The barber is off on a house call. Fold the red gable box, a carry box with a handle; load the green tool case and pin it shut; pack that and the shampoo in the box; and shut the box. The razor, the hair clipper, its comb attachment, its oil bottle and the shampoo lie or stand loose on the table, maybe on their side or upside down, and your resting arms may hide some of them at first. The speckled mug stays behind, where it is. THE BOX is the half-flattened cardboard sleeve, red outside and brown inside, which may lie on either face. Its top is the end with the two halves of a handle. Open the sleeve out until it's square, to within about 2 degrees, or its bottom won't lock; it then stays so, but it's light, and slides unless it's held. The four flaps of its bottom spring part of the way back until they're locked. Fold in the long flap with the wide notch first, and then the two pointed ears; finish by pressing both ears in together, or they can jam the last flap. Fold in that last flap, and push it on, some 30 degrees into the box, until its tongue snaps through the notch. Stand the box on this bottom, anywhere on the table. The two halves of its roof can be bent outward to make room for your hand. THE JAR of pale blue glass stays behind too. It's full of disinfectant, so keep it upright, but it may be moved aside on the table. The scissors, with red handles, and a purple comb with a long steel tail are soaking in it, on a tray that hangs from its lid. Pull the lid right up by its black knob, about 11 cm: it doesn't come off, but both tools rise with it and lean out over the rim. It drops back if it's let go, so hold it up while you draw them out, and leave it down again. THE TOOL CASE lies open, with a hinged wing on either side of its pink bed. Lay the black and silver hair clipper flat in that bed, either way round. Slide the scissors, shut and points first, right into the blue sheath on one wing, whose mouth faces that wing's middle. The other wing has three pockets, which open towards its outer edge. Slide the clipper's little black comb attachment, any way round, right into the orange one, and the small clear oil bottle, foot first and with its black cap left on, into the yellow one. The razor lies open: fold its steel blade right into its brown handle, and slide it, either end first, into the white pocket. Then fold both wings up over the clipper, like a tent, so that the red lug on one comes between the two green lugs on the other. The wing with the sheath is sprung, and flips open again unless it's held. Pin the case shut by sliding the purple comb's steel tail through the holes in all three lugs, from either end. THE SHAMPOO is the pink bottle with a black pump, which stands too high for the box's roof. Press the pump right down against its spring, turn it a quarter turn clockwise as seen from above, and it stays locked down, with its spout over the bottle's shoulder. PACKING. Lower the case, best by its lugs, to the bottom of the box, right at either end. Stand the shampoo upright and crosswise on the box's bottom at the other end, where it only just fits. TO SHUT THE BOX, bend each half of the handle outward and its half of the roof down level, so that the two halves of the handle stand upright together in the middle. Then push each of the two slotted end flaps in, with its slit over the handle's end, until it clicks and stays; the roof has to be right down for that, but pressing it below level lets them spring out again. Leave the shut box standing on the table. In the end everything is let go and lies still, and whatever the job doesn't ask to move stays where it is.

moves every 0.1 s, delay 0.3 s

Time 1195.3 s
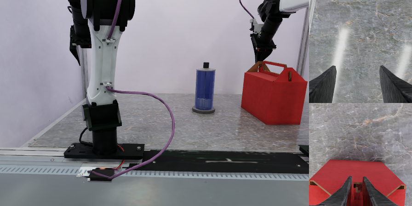C515 R612522510498577564600499504010 L440517457486577563598501520044

R501500480496500500500
R501502478495500499500
R501503478495500499500
R501502479495500499500
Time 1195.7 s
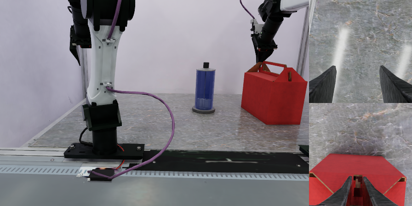C515 R612522509498578563600499504010 L440517457486577563598501520044

R501502480495500499500
R501502481496500499500
R501502482496500499500
R501502482496500499500
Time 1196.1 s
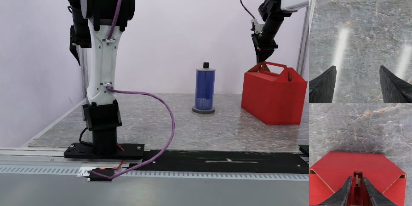C515 R612522508498578562600499504010 L440517457486577563598501520044

R500500485497500500500
R500497493
R499499496
R499501498
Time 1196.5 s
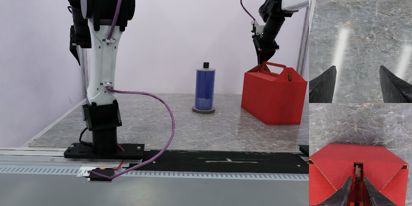C515 R612523504498580559600499504010 L440517457486577563598501520044

R499503500
R500504500
R500504500
R500504500
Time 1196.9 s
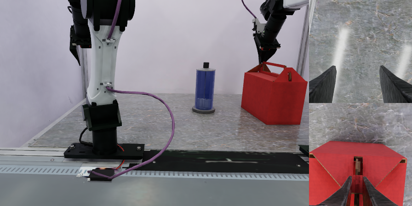C515 R612522503498580560600499504010 L440517457486577563598501520044

R500503500
R500503500
R500503500
R500503500
R500503500
R500503500
R500503500
R500503500
R500503500
R500503500
R500503500
R500502500
R500502500
R500502500
R500501501
R499500502
R500499503
R500498504500500500500
R500497504
R499497505501500500500
R499495508502500500500
R499493510503500500500
R499492513504500500500
R499491515505500500500
R499488516506500500500
R499485517507500501500
R499474517512500501500
R499464517516500501500
R498454517521500502500
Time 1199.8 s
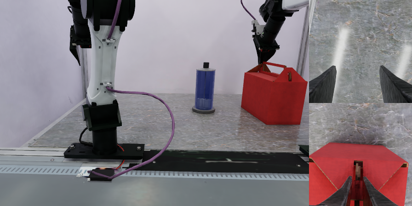C515 R612524504498580559600499504010 L440517457486577563598501520044

R499446517525500502500
R499447515523500502500
R499448516521500502500
R499456516518500501500
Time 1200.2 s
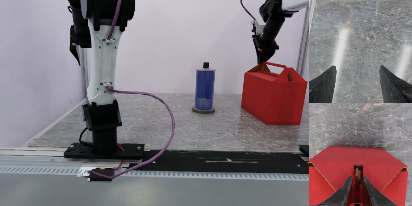C515 R612523505498578562600499504010 L440517457486577563598501520044

R499464514514500501500
R499466513513500501500
R500466513513500501500
R500467512513500501500
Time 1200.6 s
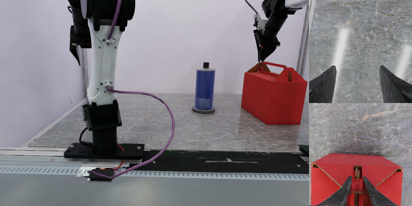C515 R612519506498574567600500504010 L440517457486577563598501520044

R500470510511500501500
R499476508509500501500
R499486506505500500500
R499496503
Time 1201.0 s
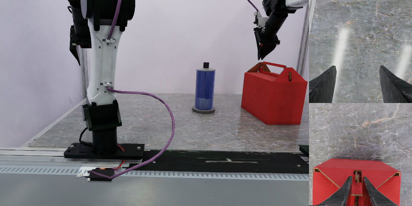C515 R612515507497570571600500504010 L440517457486577563598501520044

R500503501
R501506500
R501506500
R501506499
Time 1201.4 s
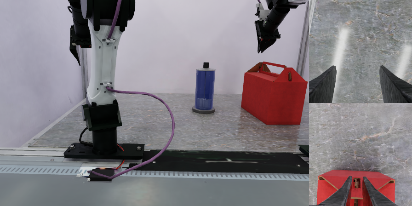C515 R612509509497564577600500504010 L440517457486577563598501520044

R501505499
R501505499
R501505499
R501505499
R501505499
R500505499
R500505500
R500504500
R500504500
R500503501
R500503501
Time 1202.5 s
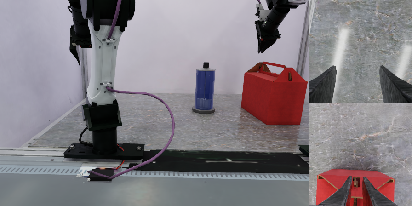C515 R612509509497565576600500504010 L440517457486577563598501520044

hold
hold
hold
hold
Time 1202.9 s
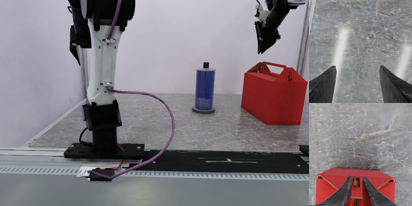C515 R612510509497566575600500504010 L440517457486577563598501520044

R496488488500498500500
R491476476500496500500
R483475464500493500500
R475473456502491501500
R472474458504490501500
R470484456502489501540
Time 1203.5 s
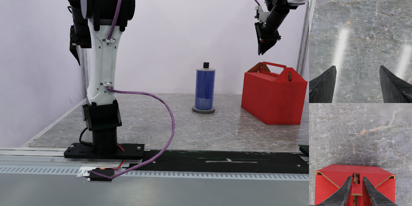C515 R612511506497568573600499505010 L440517457486577563598501520044

R470495458500488501540
R473503462498489501539
R471503459498488501512
R470498458499488501508
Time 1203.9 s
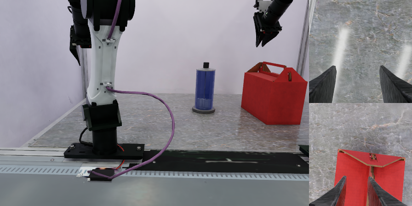C515 R604502496491564576599498513049 L440517457486577563598501520044

R473497460500489501500
R472497458500489501500
R472498457499489501500
R475502461498490501500
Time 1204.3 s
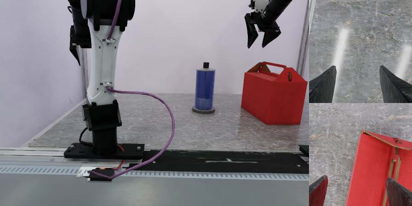C515 R595502486483565574597498524060 L440517457486577563598501520044

R474502459498489501500
R475503458498489501500
R477503460498491501500
R476502459498490501500
